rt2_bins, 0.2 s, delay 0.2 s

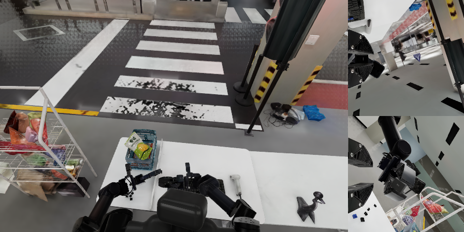R 363 131 216, -10 99 -1, 82 8 -56, 28. L 416 143 259, 42 -90 13, -35 -2 94, 15. Camera -101 31 1332, 69 3 -72, 6 -100 2

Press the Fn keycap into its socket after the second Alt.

0 134 123 134 130 101 128 180 121 134 122 126 153 128 255
